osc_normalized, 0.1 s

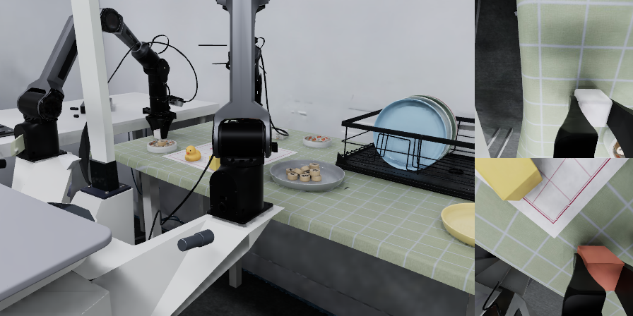R 248 -150 22, 0 0 -100, 53 -85 0, 32. L 417 310 21, 0 1 -100, -9 -100 -1, 31. Camera -567 -676 372, 79 54 -30, 57 -82 0

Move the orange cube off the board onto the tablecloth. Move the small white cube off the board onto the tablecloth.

[-0.001, 0.001, 0.003, 0.000, 0.000, 0.000, 0.52, 0.000, 0.000, 0.000, 0.000, 0.000, 0.000, 0.59]
